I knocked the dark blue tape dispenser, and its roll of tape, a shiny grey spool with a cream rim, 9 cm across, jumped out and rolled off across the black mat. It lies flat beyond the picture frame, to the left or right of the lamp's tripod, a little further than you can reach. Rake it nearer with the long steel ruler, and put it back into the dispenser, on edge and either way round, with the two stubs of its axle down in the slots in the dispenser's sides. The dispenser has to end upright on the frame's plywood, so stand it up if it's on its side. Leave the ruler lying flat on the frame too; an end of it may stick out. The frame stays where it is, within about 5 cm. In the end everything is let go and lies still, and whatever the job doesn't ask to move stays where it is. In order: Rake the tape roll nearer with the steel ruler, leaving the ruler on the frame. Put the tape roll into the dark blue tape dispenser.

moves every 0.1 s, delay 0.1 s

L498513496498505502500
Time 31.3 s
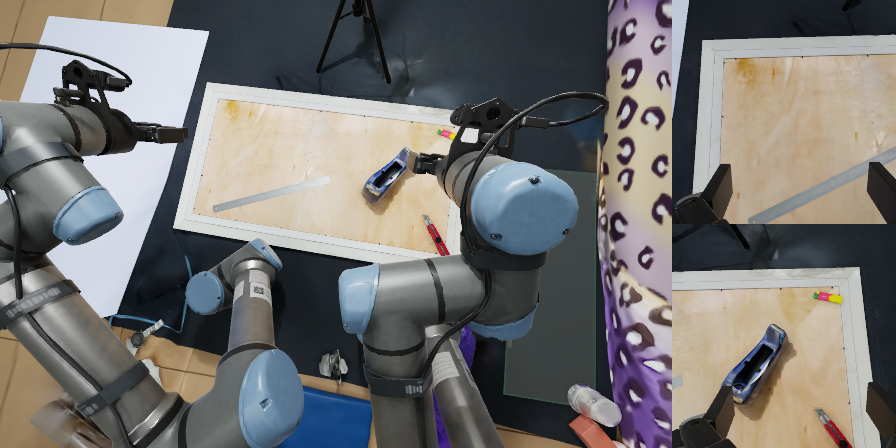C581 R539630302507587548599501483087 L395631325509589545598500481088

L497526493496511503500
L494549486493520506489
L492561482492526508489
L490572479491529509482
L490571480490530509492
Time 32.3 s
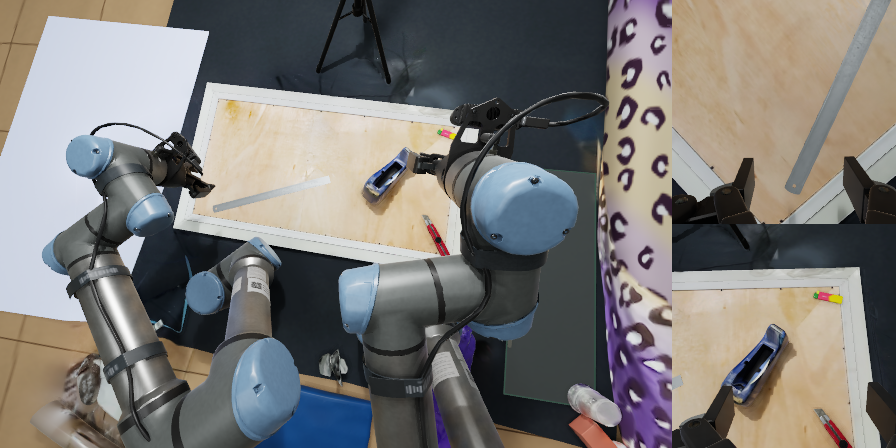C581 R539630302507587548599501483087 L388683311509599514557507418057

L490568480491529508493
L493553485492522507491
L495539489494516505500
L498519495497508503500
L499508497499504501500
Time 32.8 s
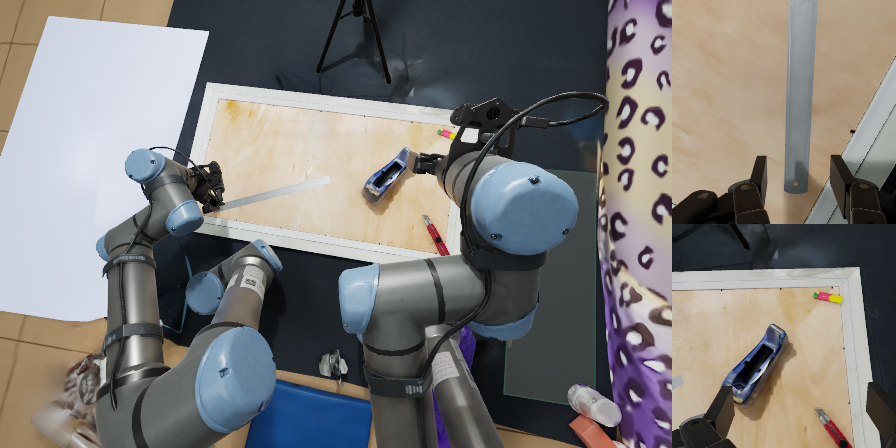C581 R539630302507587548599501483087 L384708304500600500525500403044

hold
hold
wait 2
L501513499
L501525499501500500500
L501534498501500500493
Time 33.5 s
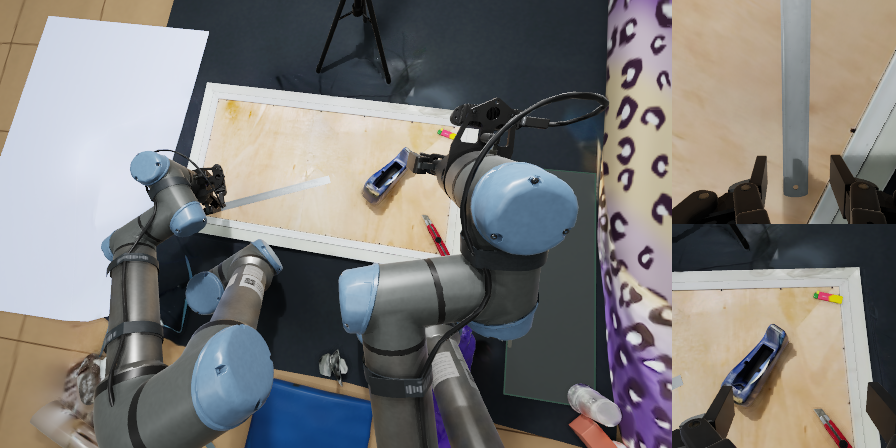C581 R539630302507587548599501483087 L384711303500600500523500403044

L501532499502500500493
L501527499501500500494
L500521500
L500518500
L500517500
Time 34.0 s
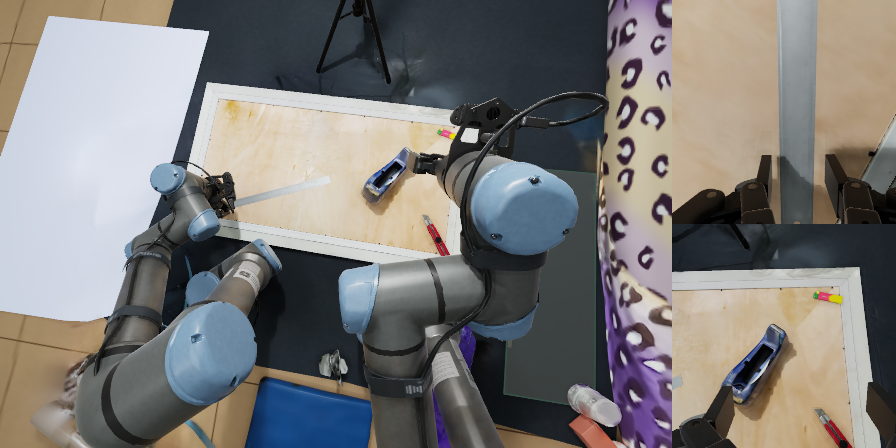C581 R539630302507587548599501483087 L384724303500600502523502403038

L500511500
L500505500
hold
hold
hold
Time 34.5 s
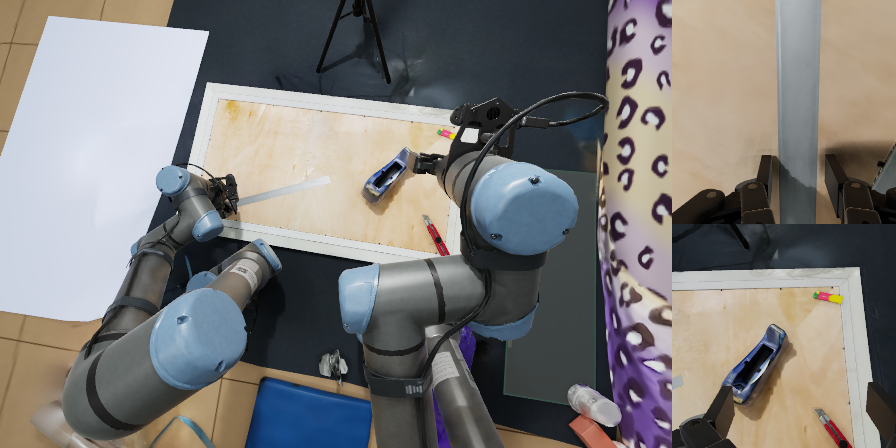C581 R539630302507587548599501483087 L384727303500600502523502403038

hold
hold
hold
L500501500
hold
L500501500
L500501500
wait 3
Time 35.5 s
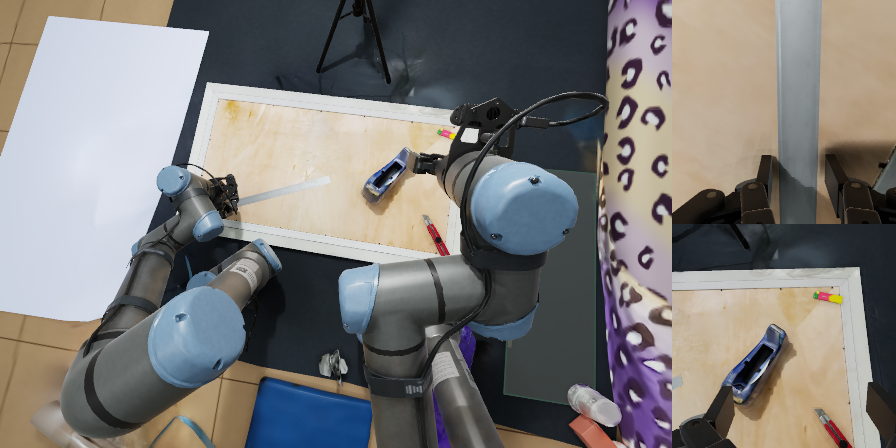C581 R539630302507587548599501483087 L384728303500600502523502403038

L500501500
hold
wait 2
L500501500
hold
hold
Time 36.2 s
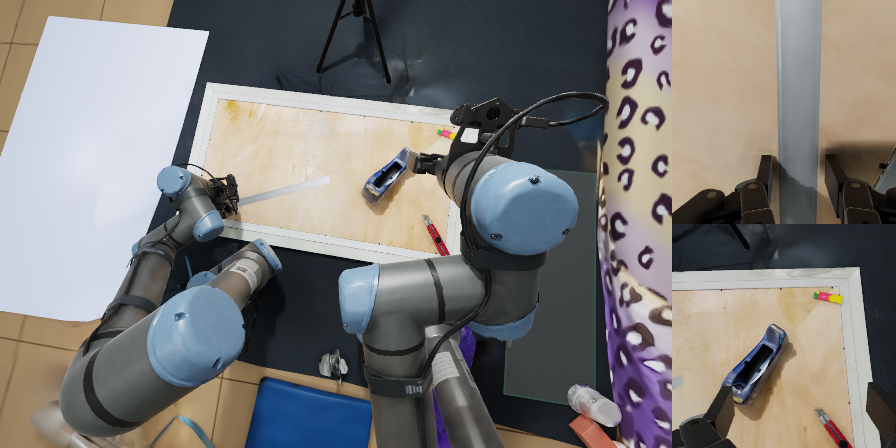C581 R539630302507587548599501483087 L384728303500600502523502403038

hold
hold
L500501500
hold
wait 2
L500501500
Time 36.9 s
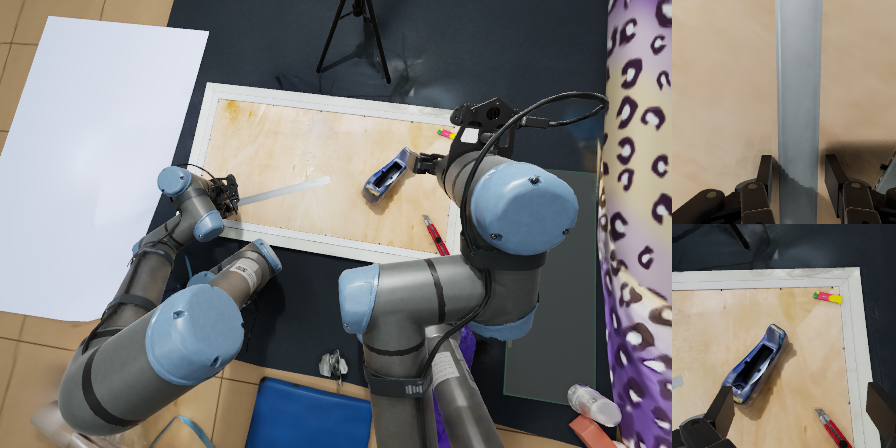C581 R539630302507587548599501483087 L384728303500600502523502403038

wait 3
L500501499
hold
L500500500
hold
L500499500
L500498500
L500497501
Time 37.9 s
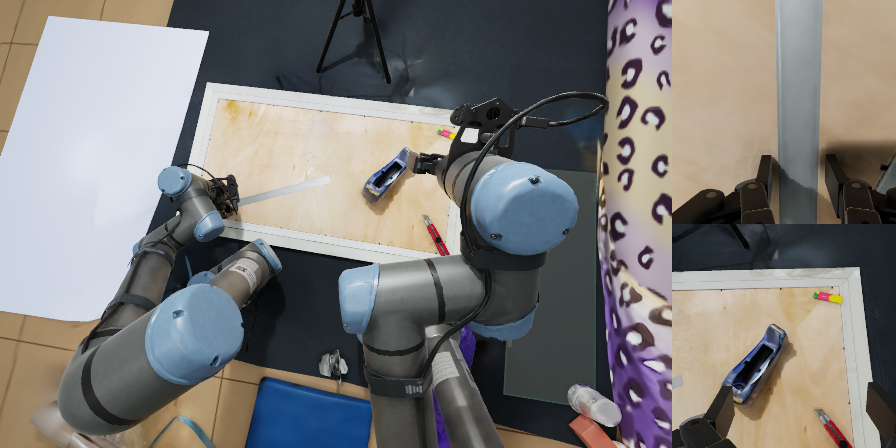C581 R539630302507587548599501483087 L384729303500600502523502403038

L499497501
L499498501
hold
hold
hold
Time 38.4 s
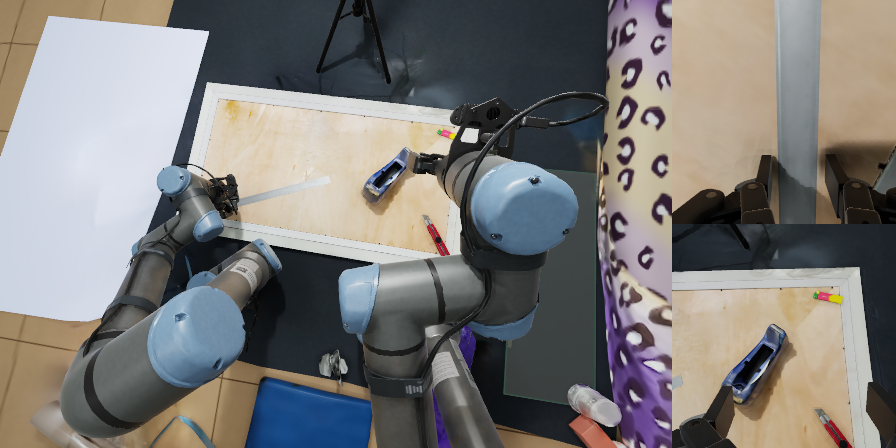C581 R539630302507587548599501483087 L384728303500600502523502403038

hold
hold
hold
hold
L500501500
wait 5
L500501500500500500462
L500501500500500500462
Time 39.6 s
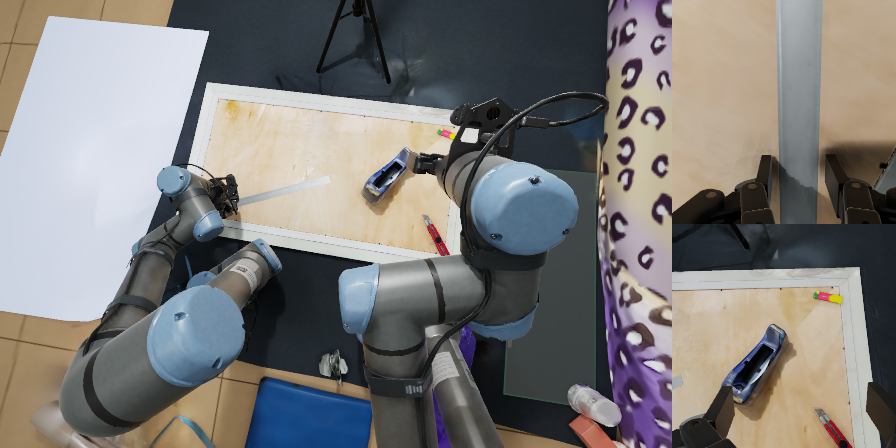C581 R539630302507587548599501483087 L384728303500600502523502403037

L500500500500500500463
L500500500500500500473
L500500500500500500473
L500500500500500500473
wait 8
L500490500
L500479500
L498461502
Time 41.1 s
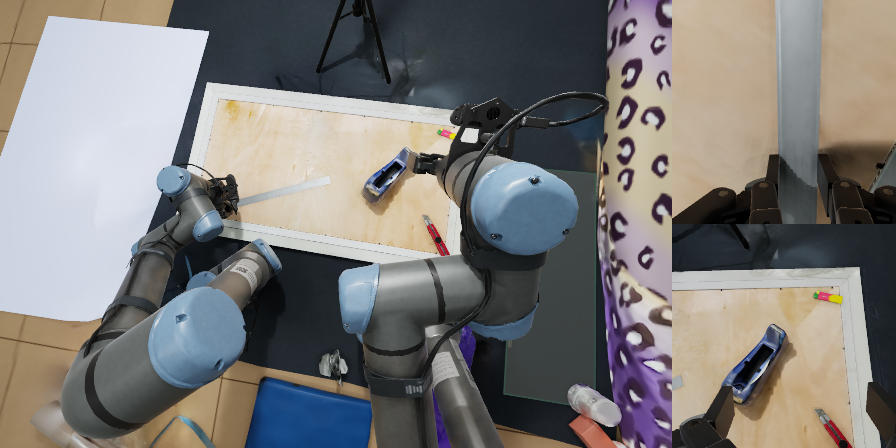C581 R539630302507587548599501483087 L384726302500600501523501403027

L498451503
L495447512502499501490
L493450521502499501490
L488464538505496503490
L485475550508493505490
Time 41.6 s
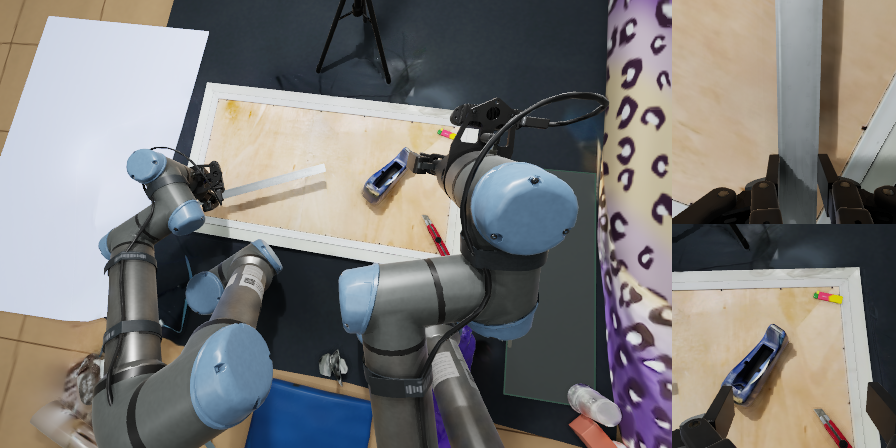C581 R539630302507587548599501483087 L382706307499600503524503403027

L480489562510491506490
L478493568510492506490
L477497571510492505490
L478497571510492505490
L478497570509491506490
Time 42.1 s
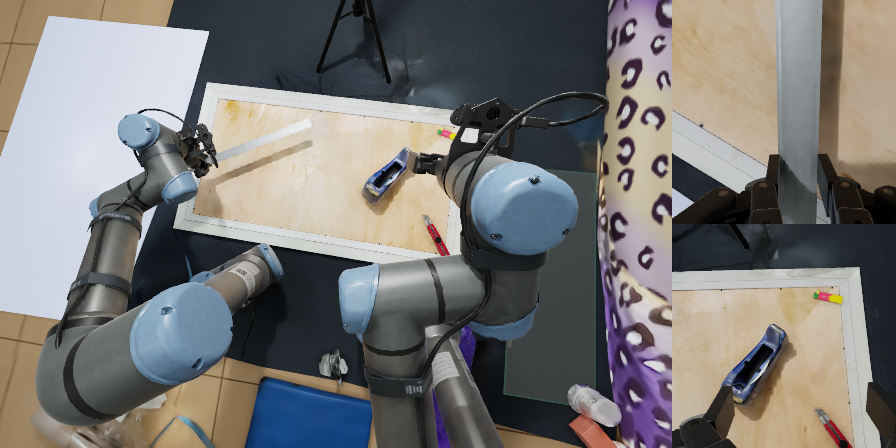C581 R539630302507587548599501483087 L373701336489598517535520408027

L478497570509491507490
L478497570509491507490
L477497571509492507490
L477497571508492508490
L478497570508492508490
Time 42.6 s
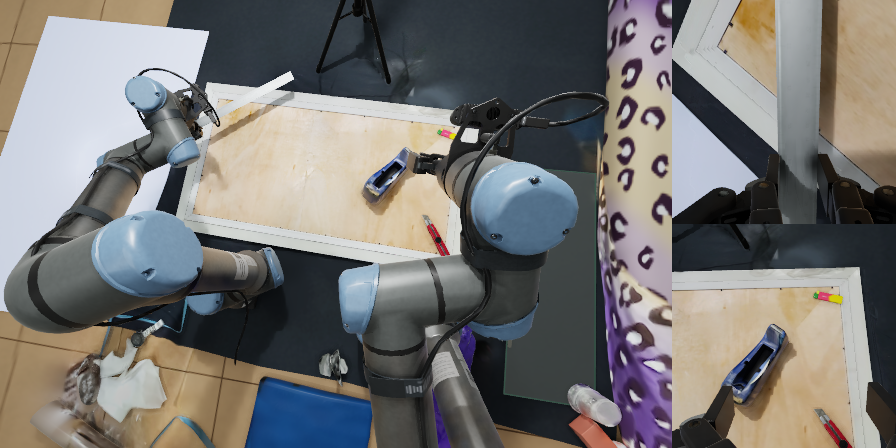C581 R539630302507587548599501483087 L363700368476593528544537418027

L478497570508491508490
L478497570508491508490
L478497571507491508490
L478497570507492508490
L478497570507492509490
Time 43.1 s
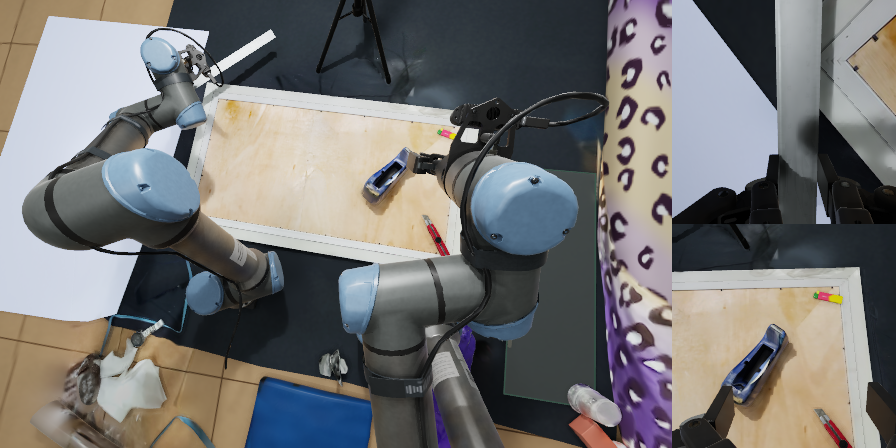C581 R539630302507587548599501483087 L352698400460585534549552430027

L478497570507492509490
L478497570507492509490
L478497570506492509490
L478498569506491510490
L479498569505491510490
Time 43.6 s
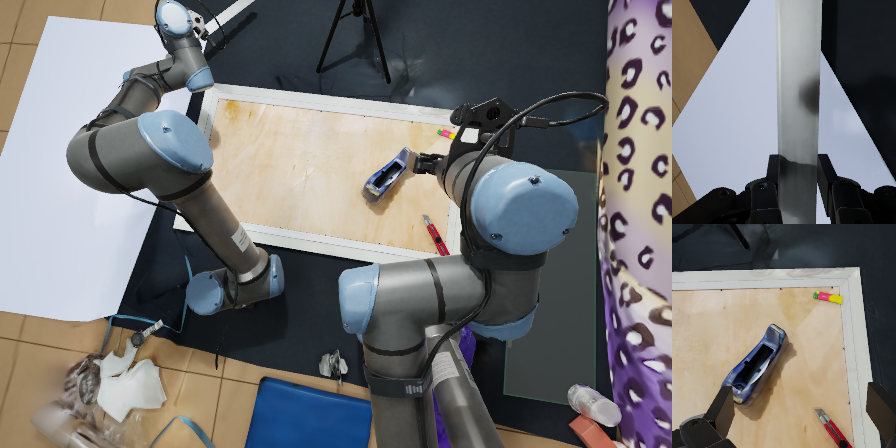C581 R539630302507587548599501483087 L342697432443574536548566442027

L479498569505491510490
L479498569504492510490
L479499567505492510490
L479500565505492509490
L486510547503494506490
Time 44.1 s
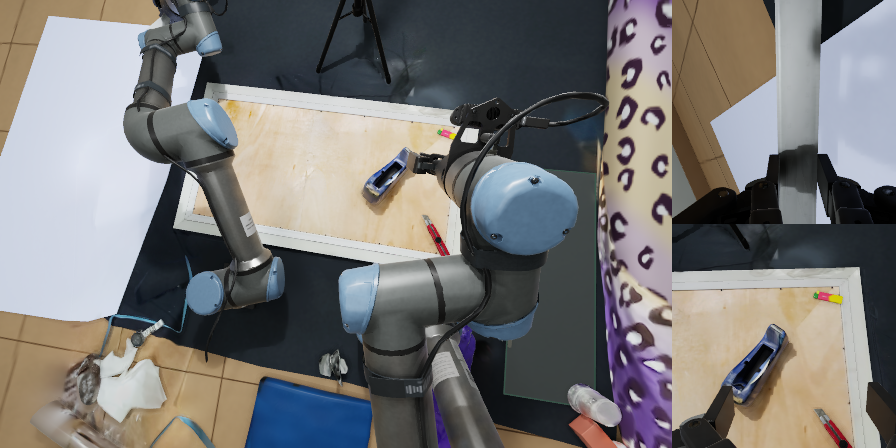C581 R539630302507587548599501483087 L331695464428561533544577454027

L492519530502496504490
L498526512
L500526506
L501518501
L501509501
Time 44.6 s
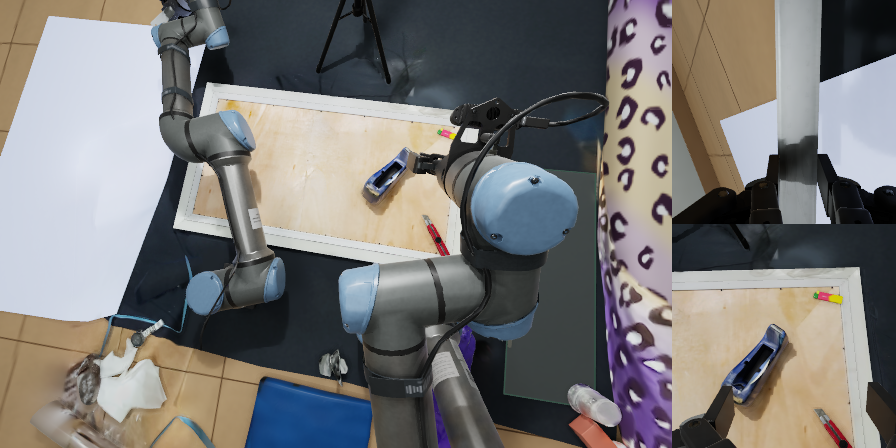C581 R539630302507587548599501483087 L328703475423556531542581458027

L501502501
hold
hold
hold
L501510500
L501519500
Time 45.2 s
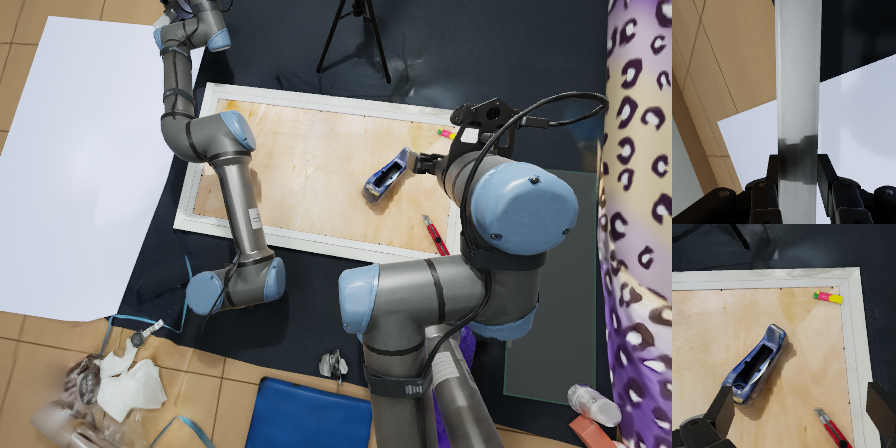C581 R539630302507587548599501483087 L328705475423556531542581458027

L502524500
L503523500500501500490
L506514500500504500490
L509507500499507500490
L511497502500509500490
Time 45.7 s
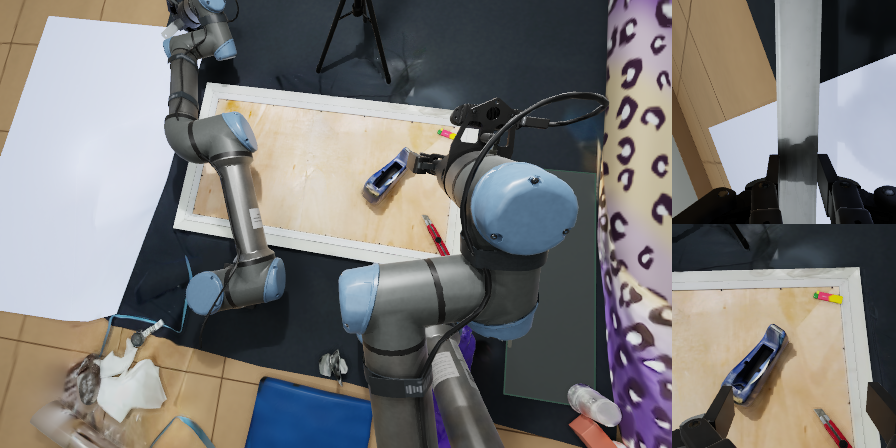C581 R539630302507587548599501483087 L329714475424556533541581457027

L511495503500508500490
L512497504500510500490
L513497505500511500490
L516497505500513500490
L516497505501513500490
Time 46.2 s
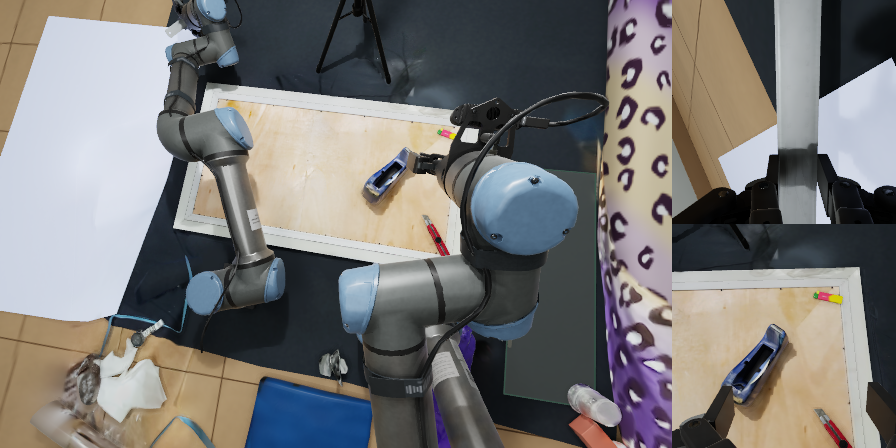C581 R539630302507587548599501483087 L335714476430556544534580451027

L517497504500514500490
L517497503500514500490
L517497501500514500490
L517497501501514500490
L517497500501515500490
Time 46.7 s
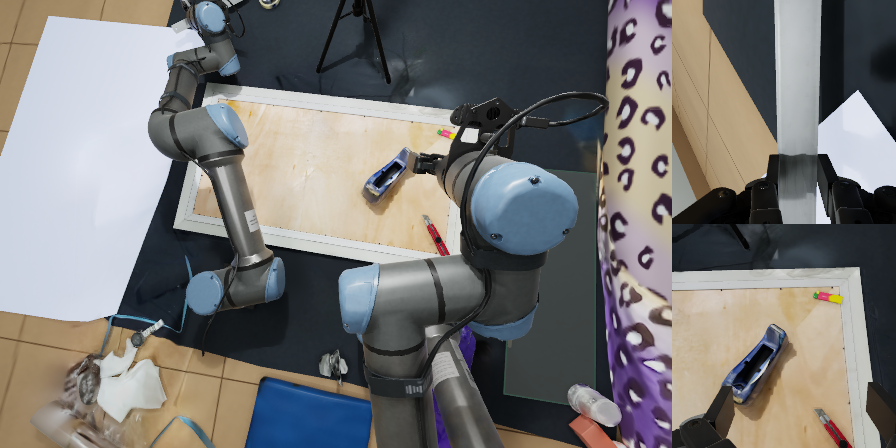C581 R539630302507587548599501483087 L343714477442557558522580445027

L517497499500515500490
L517497497500514501490
L517497497500514501490
L517497496500514500490
L517497496500514500490
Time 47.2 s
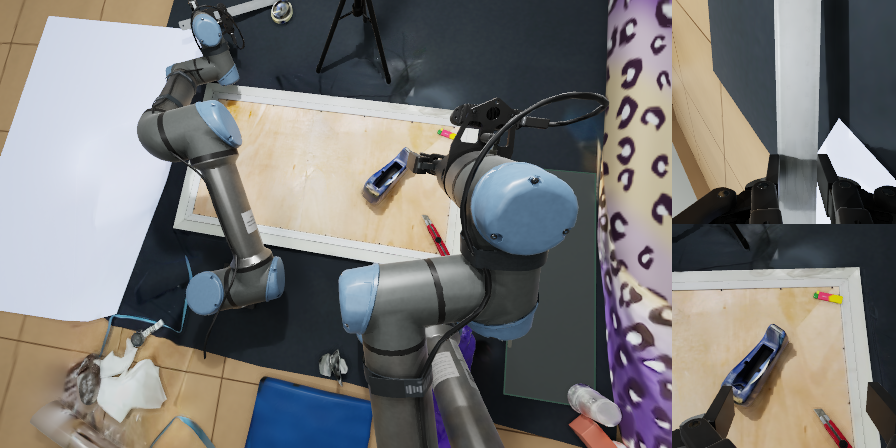C581 R539630302507587548599501483087 L352715477456556570509580441027

L517497494501514500490
L517497493501514500490
L515497492500514500490
L514496492500514500490
L511497491500513500490
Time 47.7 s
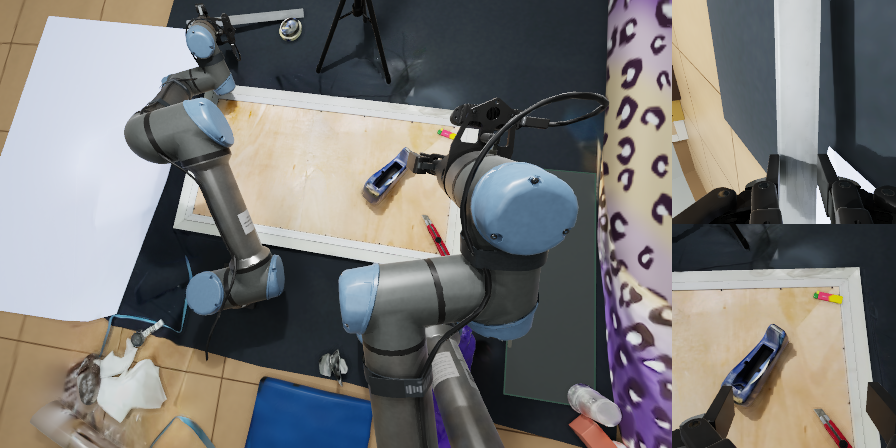C581 R539630302507587548599501483087 L360715474474556578496580441027

L510497491500512500490
L505497494500507500490
L502497498501503500490
L499497500
L499497500
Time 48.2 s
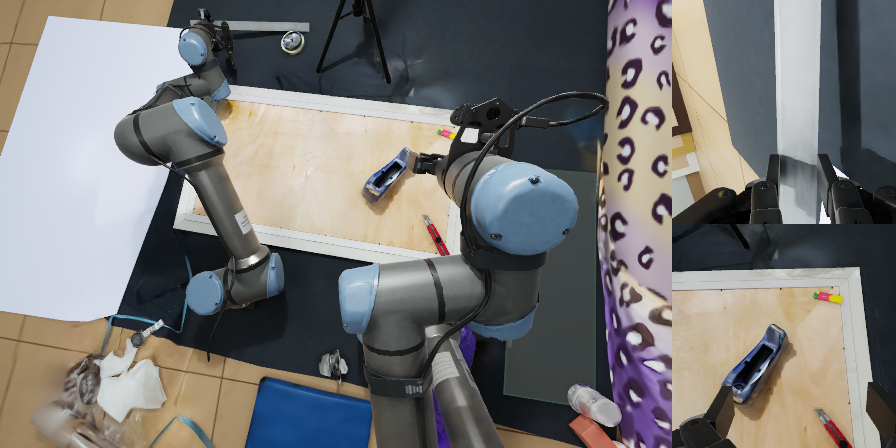C581 R539630302507587548599501483087 L363714471484556581488581442027

hold
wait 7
L500489502
L501478504500500499490
L503461497500501493490
L506452489500501486490
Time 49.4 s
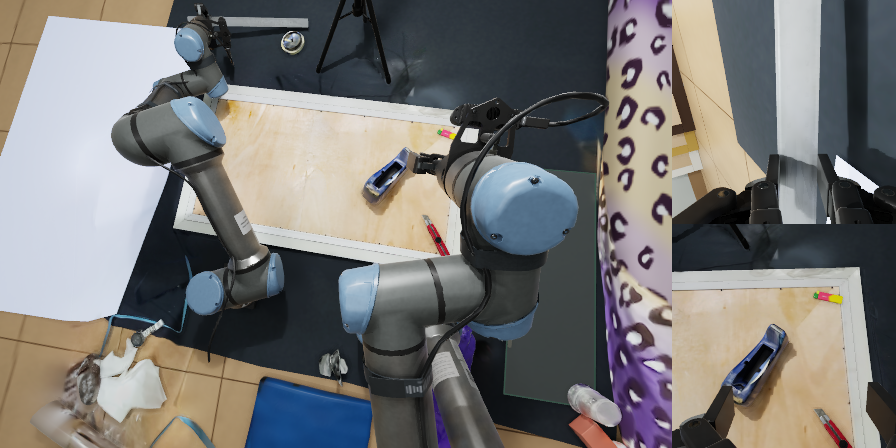C581 R539630302507587548599501483087 L363709472485556581489581442027

L513455468491502488490
L519463454483503494490
L525474440477505498490
L527480437477505498490
L528492435476505499490
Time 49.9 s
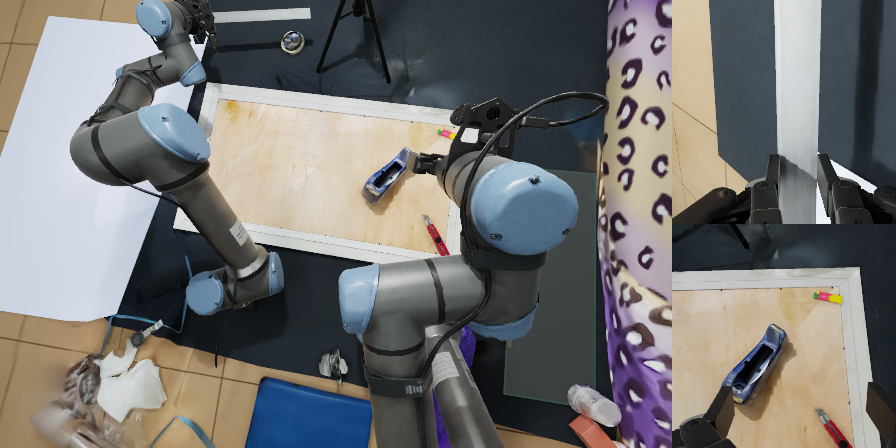C581 R539630302507587548599501483087 L370692453496574568497567426027

L529499434476506499490
L528511435476506500490
L527518436477505500490
L526528439478505501490
L525533441478505501490
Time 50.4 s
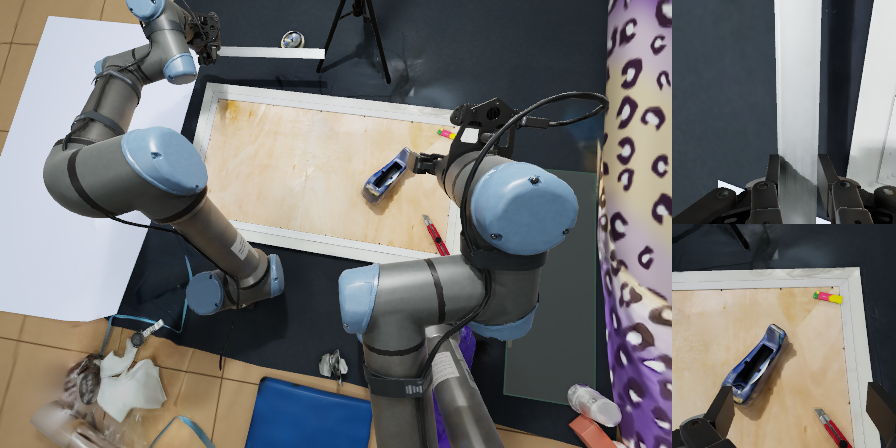C581 R539630302507587548599501483087 L383695423501594535491535407027

L524540444479505501490
L522543446480504502490
L519543455484504501490
L515541464486504501490
L509539480492502500490
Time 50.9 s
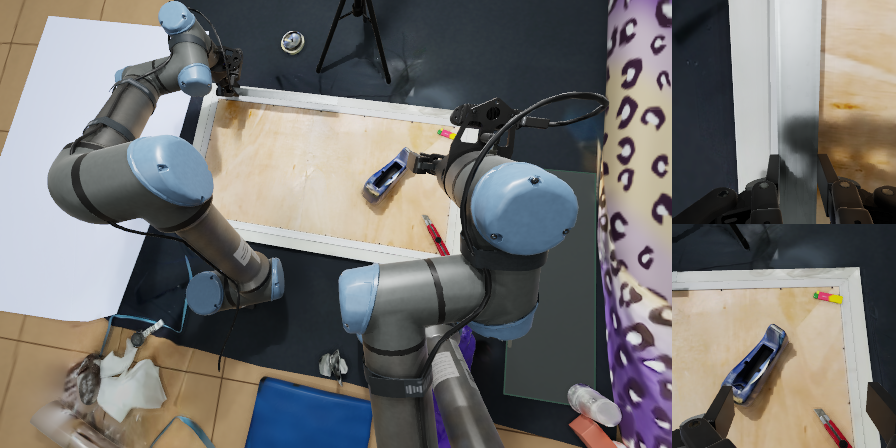C581 R539630302507587548599501483087 L392713399501600505484505401027

L505537489496501501490
L502528497500500500475
L501522498500500500485
L501512500
L500500500
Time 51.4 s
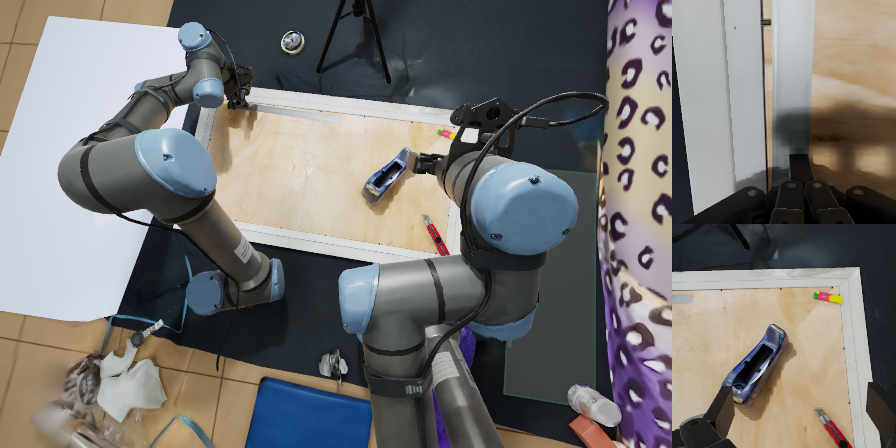C581 R539630302507587548599501483087 L394726395500600501483501401000

L500500500
hold
L500503501
L500502500
L500502500
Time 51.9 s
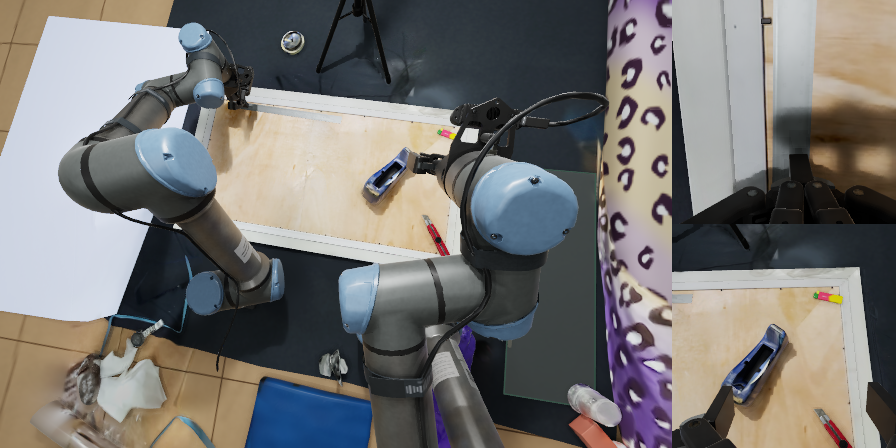C581 R539630302507587548599501483087 L394726395500600501483501401000

hold
hold
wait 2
L500489500
L500477500
L502461504
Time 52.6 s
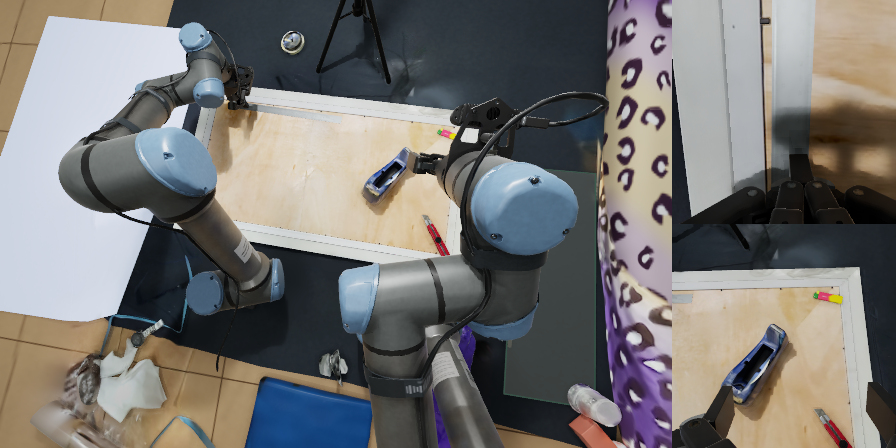C581 R539630302507587548599501483087 L394724395501600500483500401000

L505454508
L513463519502488498514
L520475528503476496512
L527491539504468495523
L530498543504468495511
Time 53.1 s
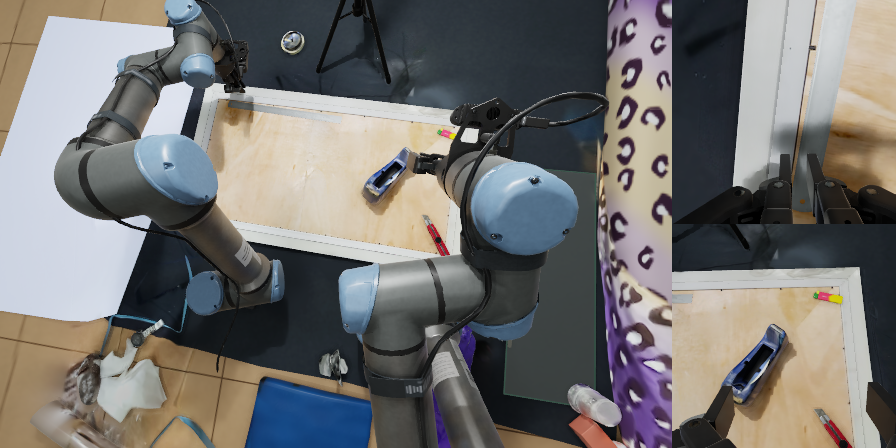C581 R539630302507587548599501483087 L399709403503600503502503400013

L532503545504467494523
L532502545504467494513
L532502545503467494523
L531502545503468495513
L531502545504467494523
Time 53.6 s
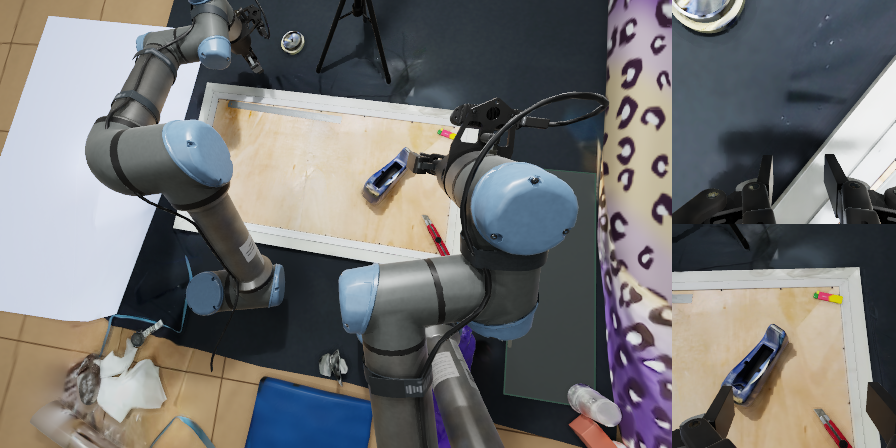C581 R539630302507587548599501483087 L413710423508599512552506415042

L531503545504468494513
L532503546504467494523
L532503546503468494513
L530502544503468495522
L529502542503469495511
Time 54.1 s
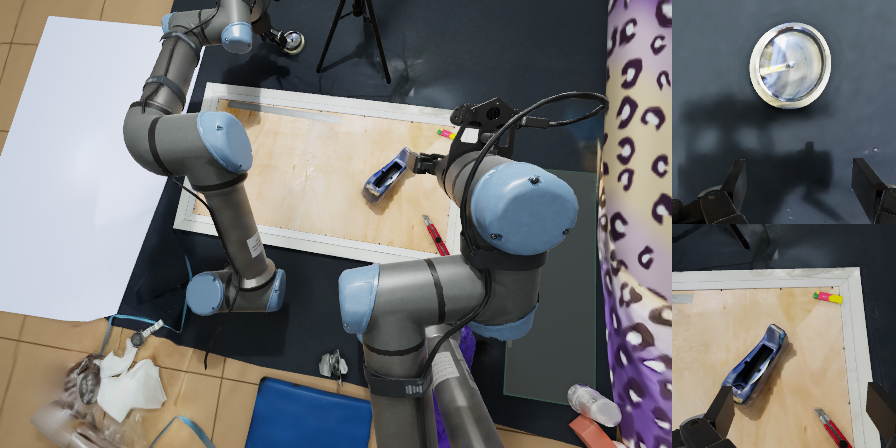C581 R539630302507587548599501483087 L427711444508597522588503453072

L523502532503476496515
L517502524502483497505
L508502511501492499505
L504501505500496500500
hold
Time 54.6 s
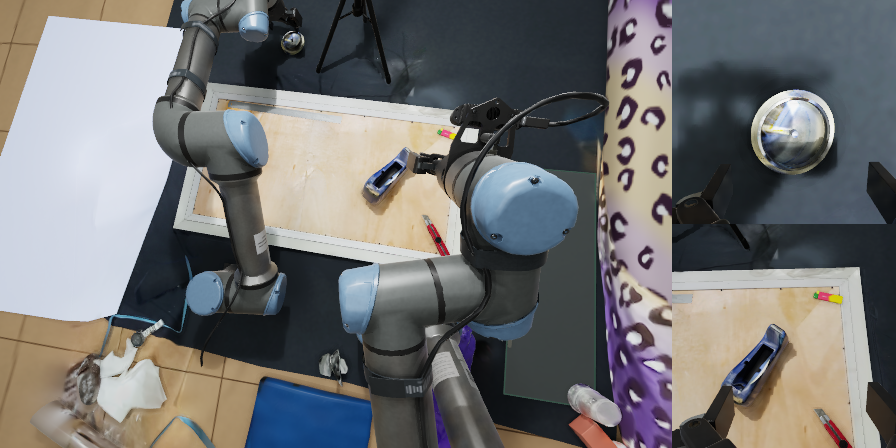C581 R539630302507587548599501483087 L435711456505596527598500481087

hold
hold
hold
L502514505503500500500
L503527510505501500500
L503536513506501501500
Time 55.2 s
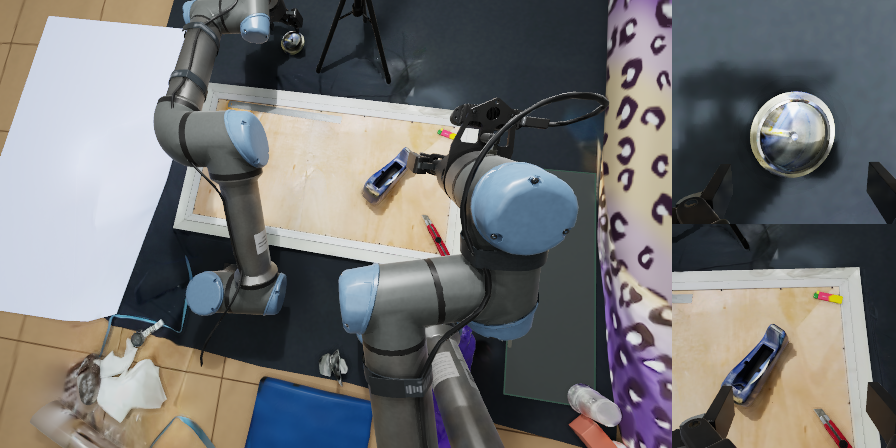C581 R539630302507587548599501483087 L435714457505596529598501481087

L502534512505501501500
L502528509503500501500
L501522507
L501518506
L501516507
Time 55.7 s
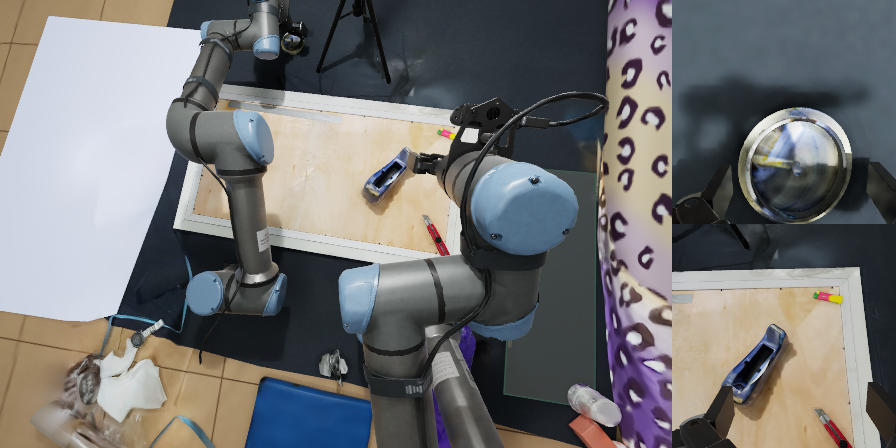C581 R539630302507587548599501483087 L436727462504594534598503481087

L500510504
L500504502
L500500500500500500460
L500500500500500500460
L500500500500500500460
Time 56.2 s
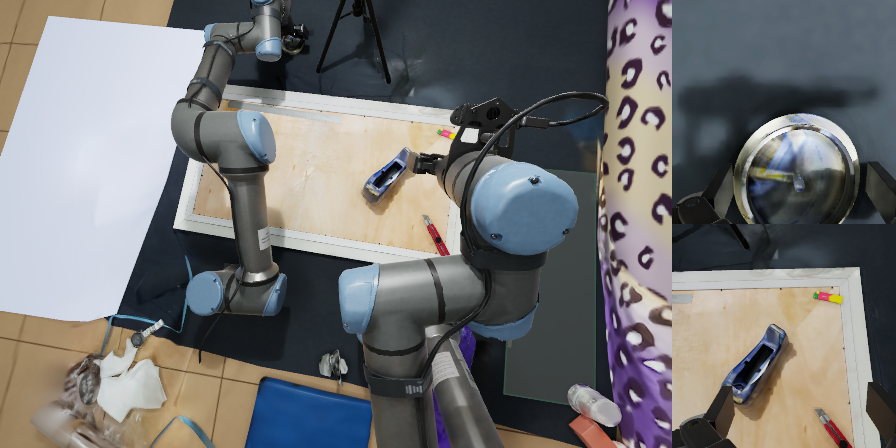C581 R539630302507587548599501483087 L437730463504594534598503481081

L500500500500500500460
L500500500500500500460
L500500500500500500460
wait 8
R492503511498496501500 L500489500
R484507521496493501500 L501477500
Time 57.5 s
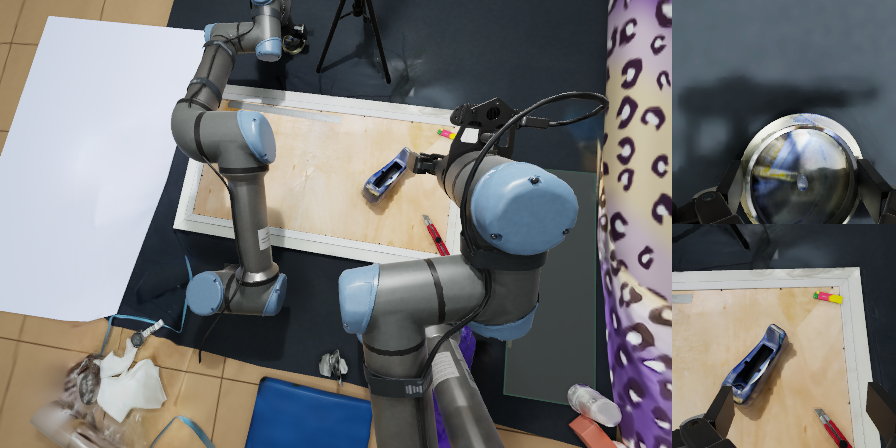C581 R539630302507588548599501483087 L437730463504594534598503481075

R470512540492486502494 L500460492
R462515549490483503494 L499450485
R456517558488480504489 L503448471505503497490
R456518558488480503495 L508450464509505495490
R456518558488479503491 L517458452516509491490
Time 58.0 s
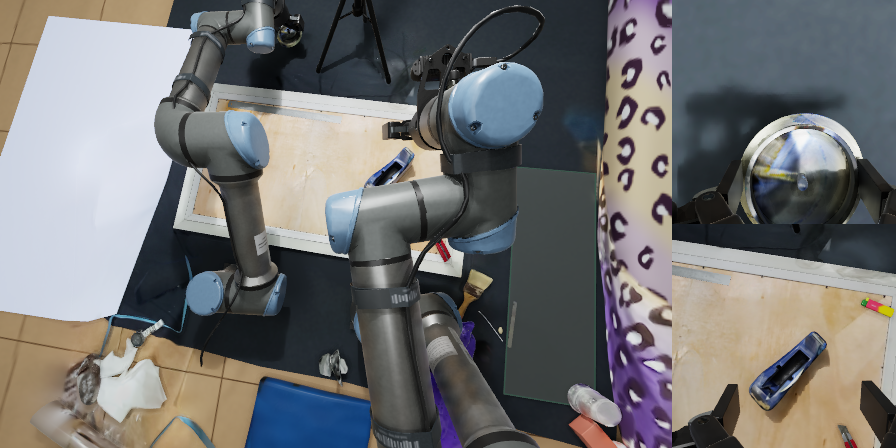C581 R524636322493593535600505506079 L437713456507593537598502479075

R456519558488479503500 L522464447521510489490
R456519558488480504492 L526470442524512487490
R455519558488480503500 L527469442524512487490
R455518558488480503492 L527470441523513487490
R455518558488479503500 L528471441523513487490
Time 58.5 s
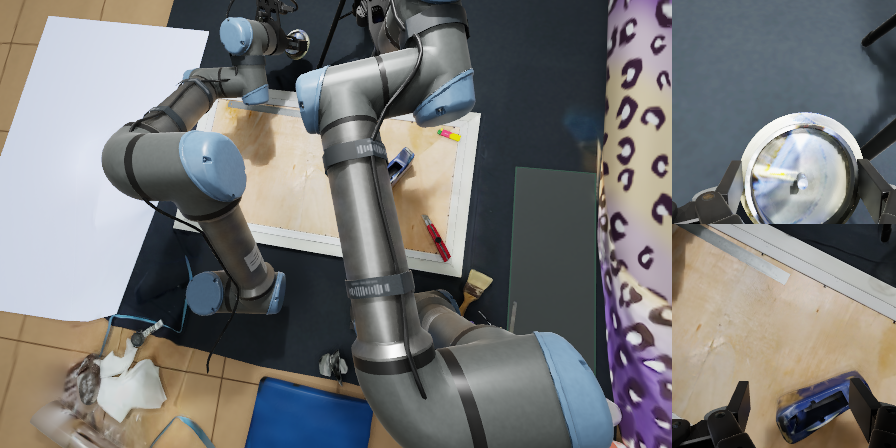C581 R504644349480597512592514536068 L448698431531573561592494461075

R456519558487479504492 L527471441524512487490
R456519558487479504500 L528471440524512487490
R457519556488480503492 L527471440524512487490
R458518555489481503495 L527472440523513487490
R468515542491485502494 L526474442522512488490
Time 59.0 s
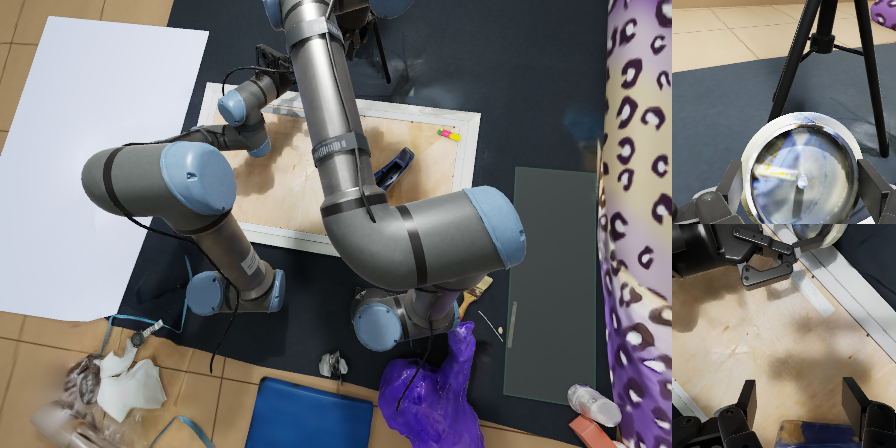C581 R485652375475596486575528560058 L461685403557537574581494441075

R476512531493489502500 L525476444521511488490
R489507514496495501500 L519482457516508491490
R494503507 L514487469512506493490
L506494486505503497490
L503498494
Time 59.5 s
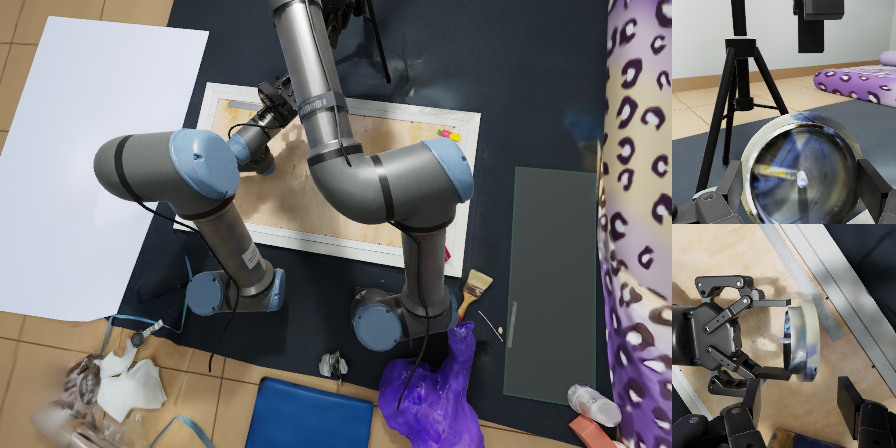C581 R477655386476594475566535566054 L470676383570508571571500430075

hold
hold
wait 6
R499510497
R498519494
R496526490
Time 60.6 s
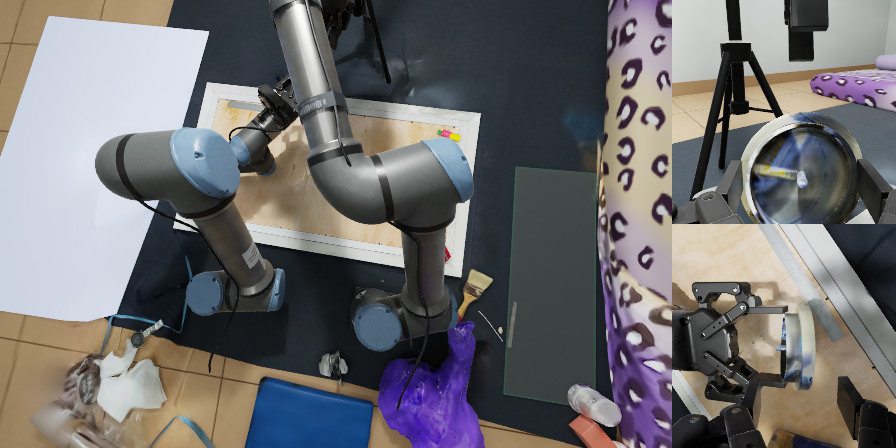C581 R477658385476594475567535566054 L471676382571507570570500429075

R495525490
R494523491
R494519494
R494515495
R495514495
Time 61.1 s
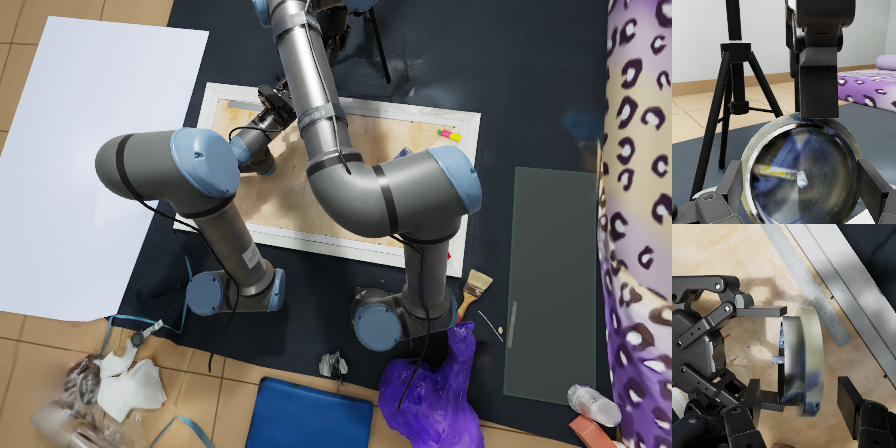C581 R475670382476594475567535566054 L471676382571507570570500429075

R497508496501500500460
R499502498501500500460
R500497500500500500460
R500497500500500500463
R501498500500500500474
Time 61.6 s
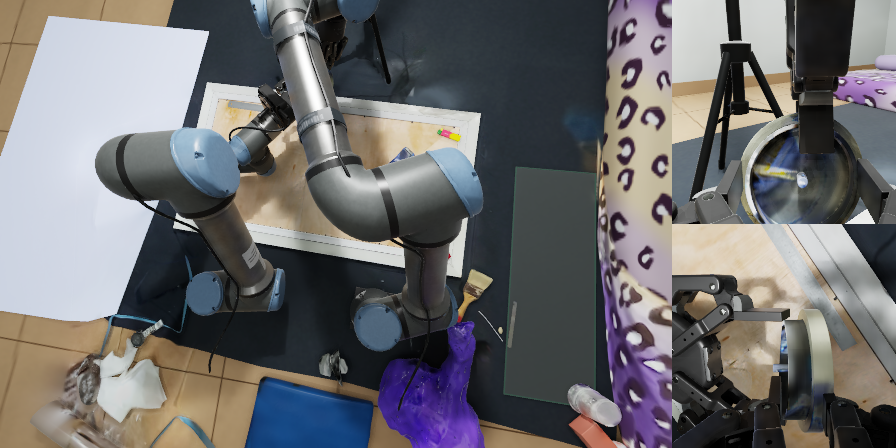C581 R474673381476594475567535566025 L471676382571507570570500429075

R501499501501500500475
R501499500501500500475
hold
hold
hold
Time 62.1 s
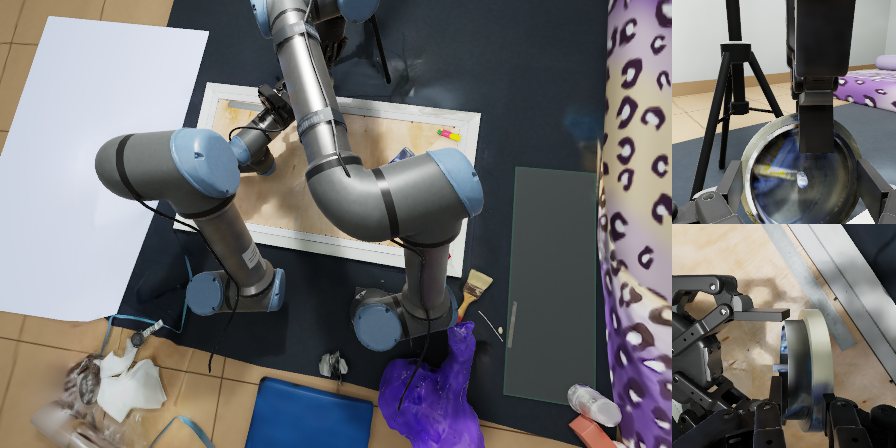C581 R473673381475594475567535566025 L471676382571507570570500429075

hold
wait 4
L500500500500500500514
L500500500500500500512
L500500500500500500512
L499500500500500500508
